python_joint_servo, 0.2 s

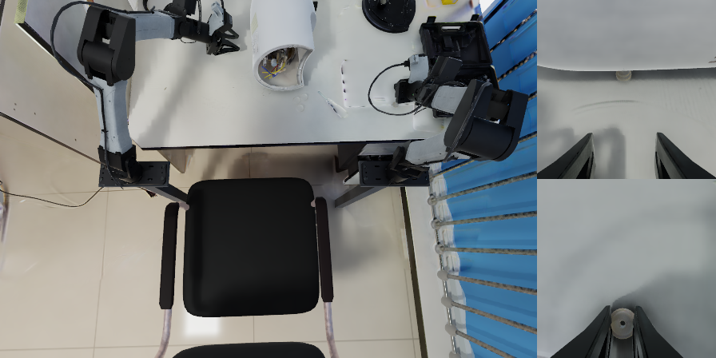R joints -19 80 21 5 -18 -22, 292 -442 15, 63 12 -77, 17 -99 -2, 19. L joints -21 130 84 -7 51 46, 433 96 48, 8 -86 -50, -100 -9 -1, 44. Camera -209 -15 879, 22 0 -98, 0 -100 0
right.servo_j([-0.324, 1.403, 0.374, 0.083, -0.320, -0.383])
right.gripper.move(0.019)
left.servo_j([-0.366, 2.273, 1.469, -0.116, 0.893, 0.800])
left.gripper.move(0.044)

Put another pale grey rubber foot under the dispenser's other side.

right.servo_j([-0.263, 1.342, 0.488, -0.041, -0.445, -0.437])
right.gripper.move(0.013)
left.gripper.move(0.045)
